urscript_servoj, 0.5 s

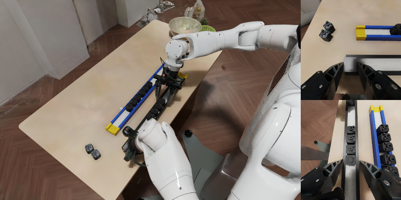R joints -34 -57 18 -81 8 32 63, 427 -20 45, -4 44 -90, 100 9 0, 50. L joints 91 -36 -65 -116 -92 38 55, 395 270 34, 50 4 -87, 9 -100 0, 33. Camera 117 498 799, 37 -50 -78, -80 -60 0
servoj([-0.5925, -0.9936, 0.3219, -1.4200, 0.1428, 0.5616, 1.1033]) # right
rq_move(105) # right
servoj([1.5866, -0.6258, -1.1312, -2.0240, -1.6047, 0.6627, 0.9664]) # left
rq_move(156) # left

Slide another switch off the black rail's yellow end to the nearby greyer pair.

servoj([-0.5939, -0.9961, 0.3216, -1.4184, 0.1417, 0.5608, 1.1014]) # right
rq_move(185) # right
rq_move(198) # left
